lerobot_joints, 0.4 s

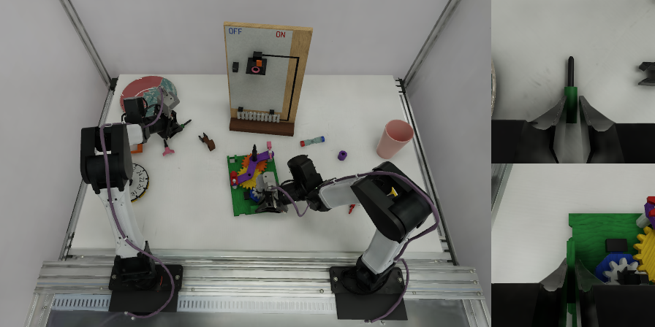R joints 36 101 34 21 -53 -40, 202 -7 36, -14 90 -42, 99 15 0, 8. L joints 7 125 73 10 43 31, 515 278 21, 62 -62 -49, -70 -71 1, 14. Camera -169 18 962, 49 2 -87, 1 -100 -1
{"right_j1.pos": 35.9, "right_j2.pos": 100.8, "right_j3.pos": 34.4, "right_j4.pos": 21.5, "right_j5.pos": -53.5, "right_j6.pos": -39.6, "right_grip.pos": 9, "left_j1.pos": 7.5, "left_j2.pos": 125.2, "left_j3.pos": 73.4, "left_j4.pos": 9.8, "left_j5.pos": 43.5, "left_j6.pos": 31.3, "left_grip.pos": 16}

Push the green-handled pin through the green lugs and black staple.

{"right_j1.pos": 36.9, "right_j2.pos": 96.1, "right_j3.pos": 37.2, "right_j4.pos": 14.9, "right_j5.pos": -51.9, "right_j6.pos": -41.0, "right_grip.pos": 0, "left_j1.pos": 7.0, "left_j2.pos": 120.8, "left_j3.pos": 73.8, "left_j4.pos": 7.0, "left_j5.pos": 44.7, "left_j6.pos": 34.1, "left_grip.pos": 0}
